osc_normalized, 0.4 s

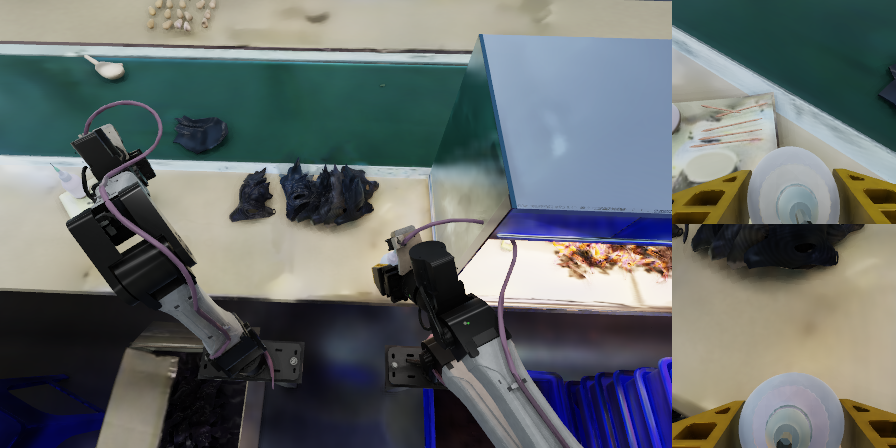R 183 -89 95, 62 36 -69, 41 -90 -10, 44. L 395 511 103, 64 45 -63, 58 -82 0, 40. Camera -82 13 810, 44 2 -90, 4 -100 0

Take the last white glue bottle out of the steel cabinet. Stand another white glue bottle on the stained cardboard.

[0.178, 0.064, -0.143, -0.054, -0.040, 0.019, 0.13, 0.106, 0.265, -0.082, -0.028, 0.036, 0.172, 0.20]
